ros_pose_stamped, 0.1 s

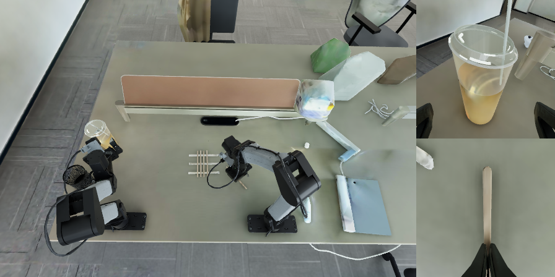R 203 -174 27, -2 -1 -100, 64 -77 -1, 4. L 297 427 119, 86 40 -30, 48 -85 23, 98. Camera -180 -26 992, 52 -1 -86, 1 -100 2
right_pose: {position: {x: 0.2029, y: -0.1738, z: 0.0266}, orientation: {x: 0.941, y: 0.339, z: -0.013, w: 0.001}}
right_gripper: {position: 0.0045}
left_pose: {position: {x: 0.2974, y: 0.4267, z: 0.1189}, orientation: {x: -0.761, y: -0.268, z: -0.588, w: 0.058}}
left_gripper: {position: 0.0975}

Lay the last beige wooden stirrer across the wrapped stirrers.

right_pose: {position: {x: 0.2405, y: -0.1170, z: 0.0734}, orientation: {x: 0.983, y: 0.182, z: -0.003, w: -0.004}}
right_gripper: {position: 0.0000}
left_pose: {position: {x: 0.2974, y: 0.4267, z: 0.1188}, orientation: {x: -0.761, y: -0.268, z: -0.587, w: 0.058}}
left_gripper: {position: 0.0980}
